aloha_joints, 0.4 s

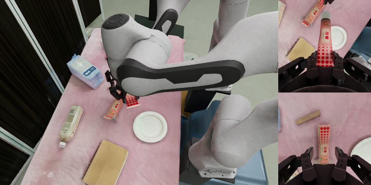R joints 12 14 17 -129 7 148 74, 485 39 131, 2 16 -99, -99 12 0, 54. L joints -8 -30 1 -143 0 109 6, 364 204 321, -8 0 -100, -84 -53 7, 36. Camera 241 564 902, 14 -56 -82, -97 -25 0
[-0.137, -0.527, 0.020, -2.498, -0.001, 1.897, 0.102, 0.43, 0.211, 0.247, 0.294, -2.251, 0.123, 2.576, 1.298, 0.64]

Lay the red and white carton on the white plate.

[-0.138, -0.532, 0.020, -2.497, -0.002, 1.895, 0.101, 0.22, 0.219, 0.304, 0.291, -2.238, 0.113, 2.627, 1.306, 0.64]
